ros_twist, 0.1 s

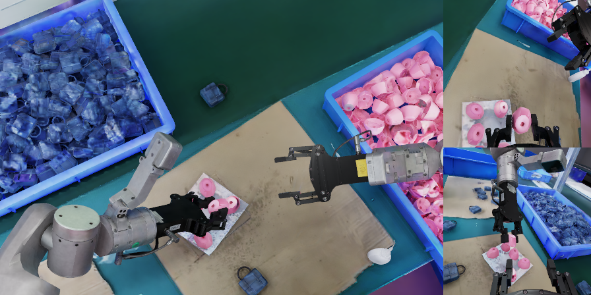R 334 -174 168, 38 89 -24, 91 -32 28, 49. L 353 -50 111, -4 -79 -61, -85 -29 44, 28. Camera 169 26 1011, 29 -14 -95, -45 -89 0

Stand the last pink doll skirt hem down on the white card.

right_twist: {linear: {x: -0.013, y: -0.037, z: 0.013}, angular: {x: 0.00, y: 0.00, z: 0.00}}
right_gripper: {position: 0.049}
left_twist: {linear: {x: -0.008, y: -0.002, z: -0.061}, angular: {x: 0.34, y: -0.34, z: -0.46}}
left_gripper: {position: 0.018}
